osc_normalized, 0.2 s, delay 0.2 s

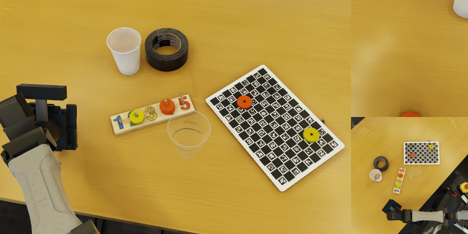R 498 300 32, 73 3 -69, 1 -100 -2, 53. Camera 142 6 755, 50 4 -86, 6 -100 -1

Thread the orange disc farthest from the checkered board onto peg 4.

[-0.003, -0.002, -0.006, -0.007, 0.010, -0.003, -0.43]
